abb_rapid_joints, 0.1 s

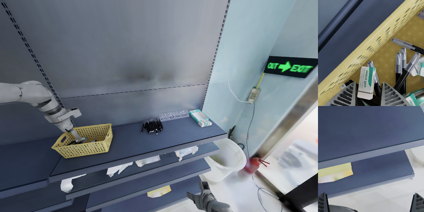R joints -86 0 -1 -113 0 -47 -1, 331 -227 -267, 49 -1 -87, 1 -100 1, 119. L joints -66 65 144 -61 -51 35 -55, 532 597 69, 13 -2 -99, -56 -83 -5, 35. Base. Camera 59 27 593, 86 0 -50, 0 -100 0
T_ROB_R: MoveAbsJ [-86.3,-0.1,-0.7,-112.8,-0.4,-47.0,-0.7], vmax, fine, tool0;
T_ROB_R: g_MoveTo 119.2;
T_ROB_L: MoveAbsJ [-65.8,65.3,144.2,-61.5,-50.9,35.5,-55.0], vmax, fine, tool0;
T_ROB_L: g_MoveTo 34.8;
Set_base [0.0,0.0,0.0];

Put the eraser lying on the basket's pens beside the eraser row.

T_ROB_L: MoveAbsJ [-65.1,64.8,144.0,-60.3,-50.9,34.9,-55.5], vmax, fine, tool0;
T_ROB_L: g_MoveTo 36.2;
